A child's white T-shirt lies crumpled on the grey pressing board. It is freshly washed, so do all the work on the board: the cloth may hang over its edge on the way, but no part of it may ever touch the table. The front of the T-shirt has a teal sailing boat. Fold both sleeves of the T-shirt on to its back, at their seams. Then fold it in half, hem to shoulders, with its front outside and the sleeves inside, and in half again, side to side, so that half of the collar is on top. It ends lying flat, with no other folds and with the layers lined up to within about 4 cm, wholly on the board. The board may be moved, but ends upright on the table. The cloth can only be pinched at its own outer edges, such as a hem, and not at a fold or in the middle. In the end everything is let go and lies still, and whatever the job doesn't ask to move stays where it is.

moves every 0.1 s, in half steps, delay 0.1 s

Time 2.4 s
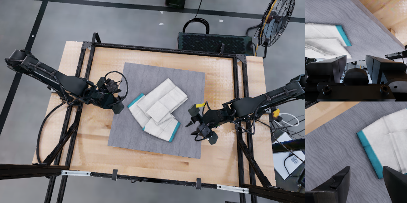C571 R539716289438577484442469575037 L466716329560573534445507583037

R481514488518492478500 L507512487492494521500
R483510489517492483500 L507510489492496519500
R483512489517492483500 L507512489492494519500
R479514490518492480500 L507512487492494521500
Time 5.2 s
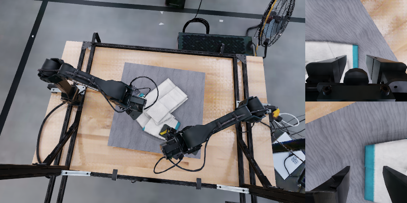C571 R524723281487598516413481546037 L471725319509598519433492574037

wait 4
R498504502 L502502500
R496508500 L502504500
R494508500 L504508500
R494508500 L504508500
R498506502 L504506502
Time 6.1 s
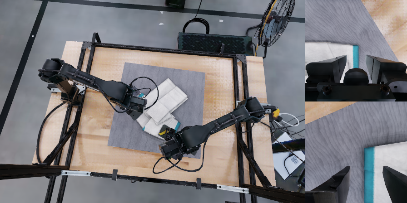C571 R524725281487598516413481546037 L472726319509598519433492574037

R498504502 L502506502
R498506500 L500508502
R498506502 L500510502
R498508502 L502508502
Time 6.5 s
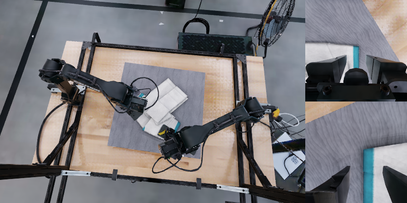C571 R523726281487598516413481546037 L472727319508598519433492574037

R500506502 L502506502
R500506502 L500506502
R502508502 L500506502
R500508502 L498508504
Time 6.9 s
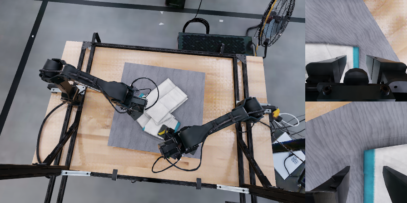C571 R523727282487598516413481546037 L472729320508598519433492574037

R502508502 L500506504
R502508502 L500506502
R500508502 L500506502
R500506502 L500508502
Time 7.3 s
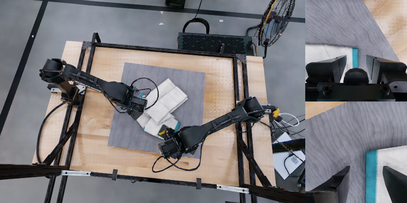C571 R523729282487598516413481546037 L472730320508598519433492574037

R500506502 L498508504
R502508502 L498508504
R502510502 L500508502
R500508502 L500506502
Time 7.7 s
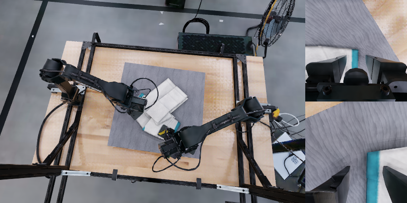C571 R524731282487598516413481546037 L471732321508598519433491574037

R500508502 L500506502
R500508502 L498506502
R502510502 L498506502
R500500500 L500500500
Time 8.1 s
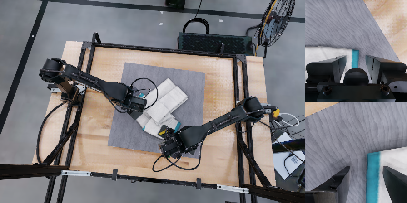C571 R524731282486598516413480546037 L471733321509598519433492574037

R500500500 L500500500
R500500500
hold
hold
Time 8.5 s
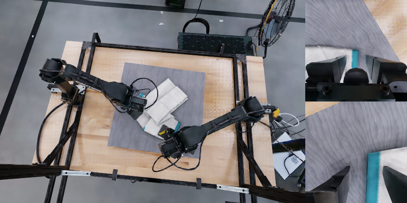C571 R524731282487598516413481546037 L471733321509598519433492574037

R502498500
R502496500
R500502500
R500506500
R500506502
R502508502
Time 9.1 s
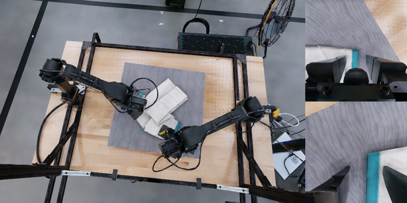C571 R524731282486598516413480546036 L471733321509598519433492574037

R500500500
R500500500
R500500502
hold
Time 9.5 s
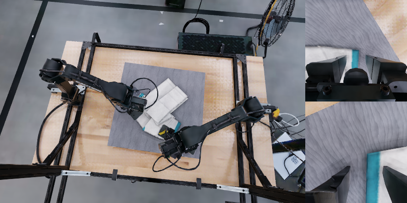C571 R524731282487598516413481546036 L471733321509598519433492574037

R500498500 L500498500
R500496500 L500494500
R500498500500500500464 L500496500500500500464
R500500500500500500464 L500500500500500500464
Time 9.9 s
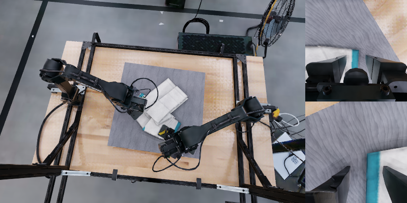C571 R524731282487598516413481546030 L471732321508598519433492574030

R500500500500500500477 L500500500500500500477
R500500500500500500489 L500498500500500500489
R500500500500500500489 L500498500500500500489
R500500500500500500489 L500500500500500500489
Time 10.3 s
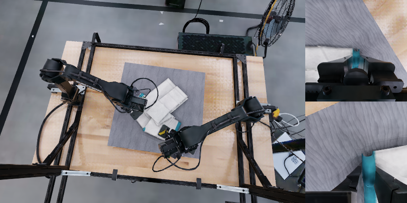C571 R524731282487598516413481546012 L471732321508598519433491574012

hold
R504488504494496504490 L498490498486496495490
R509476507487494509490 L496482496471492490490
R511468511483492511490 L494476498463490489490
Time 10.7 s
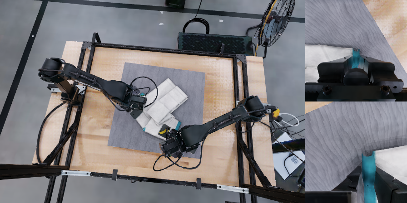C571 R524730283485598514413480545012 L471731321510599513432497573012

R515468511483492511490 L492476499463490489490
R517470513481492514490 L492474501463488489490
R519470512481492516490 L490472503463488491490
R521470512481492518490 L490470505463486491490
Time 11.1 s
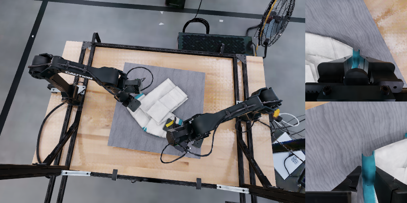C571 R527724285476597500413478543012 L470725321517598489426521564012

R523468514482490520490 L488470505463486493490
R525468516480492522490 L488468503463484495490
R525468516480492522490 L488466503463484495490
R526466518480494524490 L488466503463482495490
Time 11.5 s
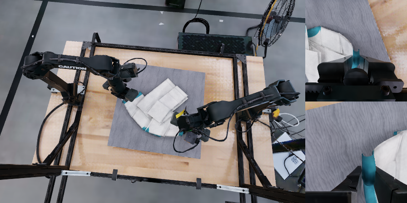C571 R532718288463592486414472542012 L468719322525591467422539548012

R528464518478496526490 L488466503465482495490
R528466520478496528490 L488466503465480495490
R528466520480498528490 L488466503466480497490
R528466520480500530490 L488466503466478497490
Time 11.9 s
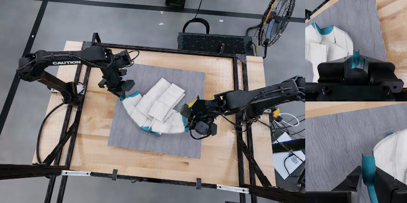C571 R537711292448581472419463545012 L467711323534580450418551526012

R528466520478502530490 L488466501465478495490
R528466522476504530490 L488466501465478495490
R528466522478504530490 L488466501468478497490
R528466522478506528490 L488466501470476496490
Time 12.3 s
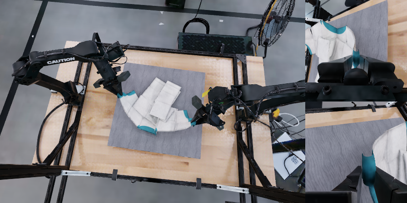C571 R542704296432563462428454552012 L465704323545565439418557500012

R528466522478508528490 L488466499467476495490
R530466526474508526490 L488466499468476497490
R530464526474508524490 L488464497468476499490
R532460527472508524490 L488462497466478501490
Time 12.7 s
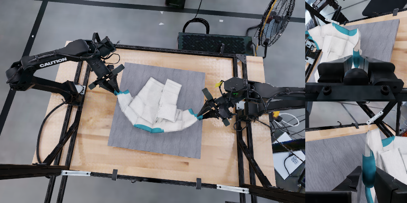C571 R547698301419542458441451564012 L462696324557550435421556473012

R533458529470508525490 L488458497466478503490
R535458533468510523490 L488456497468482503490
R535458531468510521490 L488456495468484503490
R535458533467514519490 L488458495470478500490
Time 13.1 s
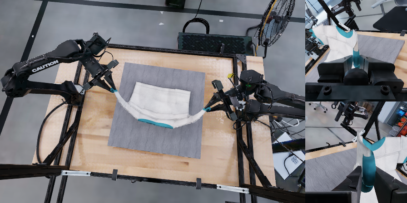C571 R554689307411518458454457578012 L460688324566536434426546450012

R533458533467516517490 L487460493476474498490
R520474518481510510490 L494476497484484499490
R506492505494504504490 L498492498494496500490
hold
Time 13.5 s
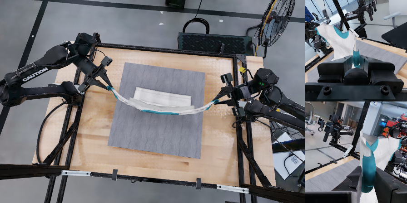C571 R559682311407501463465468588012 L458681323575526439434538435012

hold
hold
hold
hold
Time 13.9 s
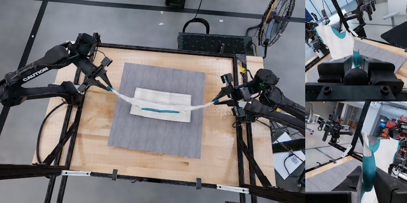C571 R559682311407501464466466588012 L458681323574526439433538436012

hold
hold
hold
hold
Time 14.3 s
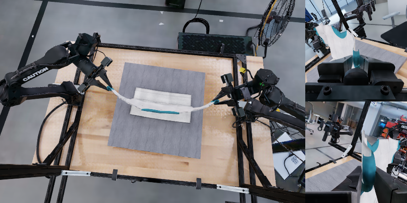C571 R559682311407501464466466588012 L458681323574526439433538436012

hold
R505474534496510504490 L505470534498490496490
R510448567493522509490 L510442567496480494490
R513430587493530511490 L511424587493474493490
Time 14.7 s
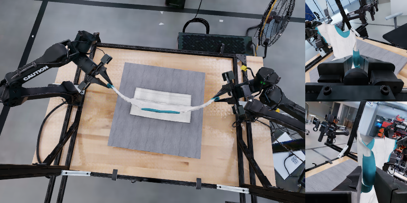C571 R560679316405499469471467590012 L459678328577525442437538432012

R513426589495532510490 L511420589493474491490
R513422591495534510490 L512420593489474491490
R512422591493534511490 L512420591487474491490
R512420593493534511490 L512418591485474493490
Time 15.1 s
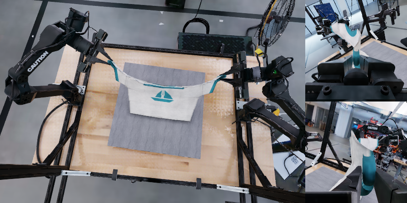C571 R563664334401490491494469595012 L461662347588517456453537420012

R514420593491532511490 L512418591486476495490
R513422591489528509490 L511422589486480495490
R513422589489524509490 L511424587488480495490
R511430583491520507490 L511428581488482497490
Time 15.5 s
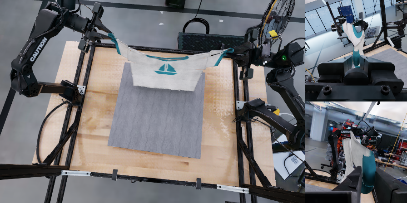C571 R566648352402483513517476596012 L464646366595510470468530410012

R510434577493518507490 L510432577490482497490
R510440571492516505490 L510438571494484497490
R510442567492516505490 L510442567494484497490
R507450560494512502490 L507448558492486497490
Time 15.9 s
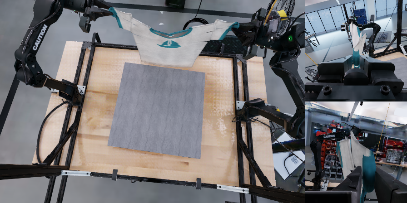C571 R568635369405481526529483594012 L466633381598506481480524405012

R507454556494510502490 L506452552492488499490
R508462548494508502490 L508460546494490498490
R506466544494506502490 L505464540498492498490
R505472536 L505470534496492498490
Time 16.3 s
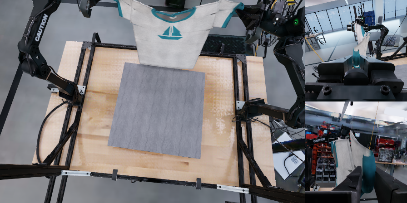C571 R569627379408481533536488593012 L467624392599504489488520403012

R504476530498504500490 L504474528496494500490
R504482522 L504482522
R501486518498504500490 L501484518498496500490
R501494512 L501492510
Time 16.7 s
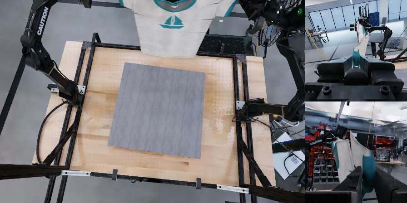C571 R570622384408481535538490592012 L468620397600504493492517402012

R500498506 L500498504
hold
hold
hold
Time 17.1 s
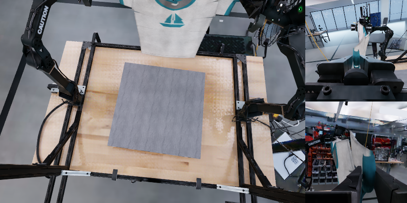C571 R570622386409481536539490592012 L468619398600504494493516402012

hold
hold
hold
hold
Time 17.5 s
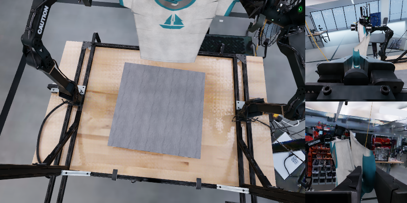C571 R570622386409481536539490592012 L468619399600504494493516402012

hold
hold
hold
hold
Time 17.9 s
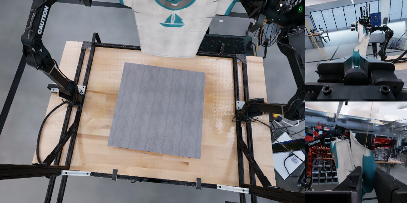C571 R570622386409481536539490592012 L468619399600504494493516402012

hold
hold
hold
hold
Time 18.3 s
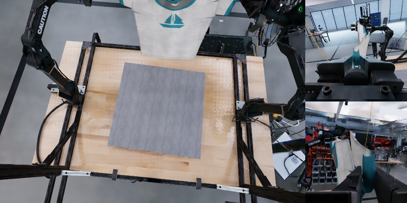C571 R570622386409481536539490592012 L468619399600504494493516402012

hold
hold
hold
hold
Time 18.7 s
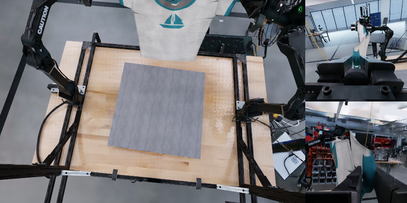C571 R570622386409481536539490592012 L468619399600504494493516402012

hold
hold
hold
hold
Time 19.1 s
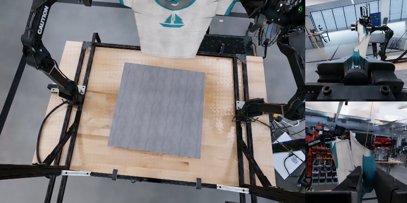C571 R570622386409481536539490592012 L468619399600504494493516402012

hold
hold
hold
hold
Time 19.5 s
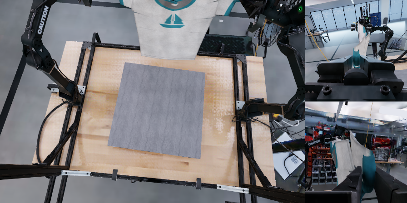C571 R570622386409481536539490592012 L468619399600504494493516402012

hold
hold
hold
hold
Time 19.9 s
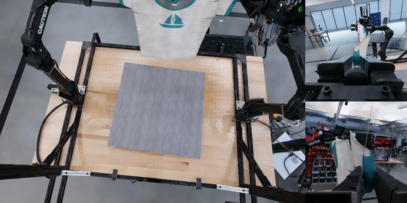C571 R570622386409481536539490592012 L468619399600504494493516402012

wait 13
R500512500 L500512500
R500524498496500500490 L500522498
R500532500 L500532502496500500490
R500530500496502502490 L500530502
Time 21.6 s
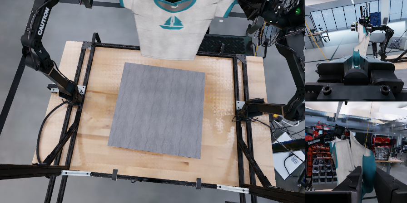C571 R570625386409482537539491592012 L468622399600504494493516402012

R500530500 L500530500496500500490
R500530500496502500490 L500530500
R500530498 L500530500
R500524498498502500490 L500524500498500500490
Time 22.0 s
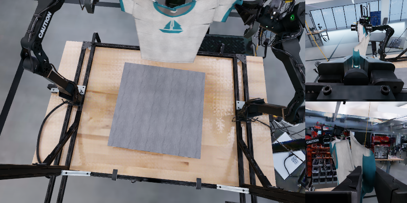C571 R570631386409482538540494592012 L468629399600504494493514401012

R497516488 L499516488
R498510476 L496512476500502500490
R496512472 L496512472
R496512472 L496512474502502500490
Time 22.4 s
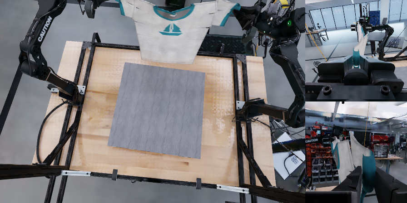C571 R570634383410482539541494591012 L468632396600504493492513401012

R496512472 L496512472
R498512472502500500490 L496510472502502500490
R498512472 L498512472
R498510478 L498510480502502500490
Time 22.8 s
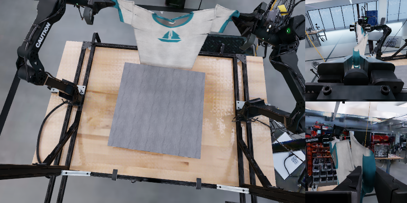C571 R569636377410482539541494591012 L467634390600504491491514401012

R496508476502500500490 L496506478
R496506472504498500490 L496506474
R496506470 L496506470
R498506472504498500490 L496506472502500500490
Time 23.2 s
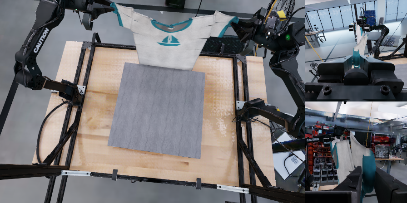C571 R568638372409481538540492591012 L466635385599504490490516402012

R496506470504498500490 L496506472
R496506470504500498490 L498506472
R496506470504500500490 L496506472502500500490
R498506474504500500490 L496506474
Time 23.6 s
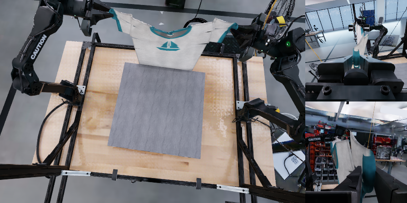C571 R567639366409481537539489591012 L465636379599504490489517402012

R498508474504496498490 L496508472
R498510472506494498490 L498510472
R496512472506492498490 L496510472500502500490
R496510470506492498490 L496510472
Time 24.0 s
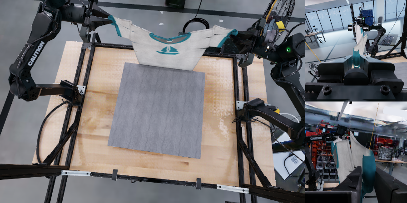C571 R567640361408481534537486592012 L465638373599504490489518402012

R496510470506492498490 L496510472498500502490
R496512470506492498490 L498512472
R496512472506494498490 L496512474
R498508478506494498490 L496510480498502500490
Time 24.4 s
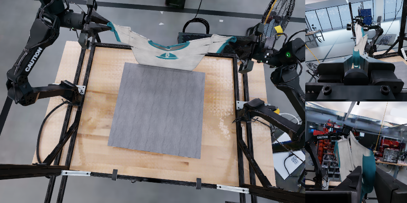C571 R566642355406481528531482593012 L464640368599505489488517402012

R498512478506492496490 L498510478
R498516478504490496490 L498514476502500500490
R496516472506488496490 L496516474
R496514474508490495490 L496516476504500500490
